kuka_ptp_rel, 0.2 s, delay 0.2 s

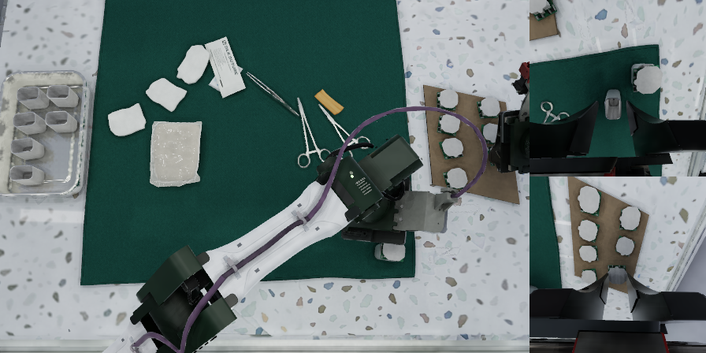R joints -17 107 71 -29 -13 -24, 395 -402 57, 48 8 -87, 15 -99 -1, 34. L joints -55 144 127 -54 20 42, 285 -157 36, -10 -47 -88, -98 17 2, 53. Camera 160 8 843, 24 2 -97, 0 -100 -2

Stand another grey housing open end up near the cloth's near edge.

R: GRIP(22.7)
L: PTP_REL {A1 0.10, A2 -1.03, A3 -1.31, A4 1.40, A5 0.79, A6 0.19}
L: GRIP(53.8)
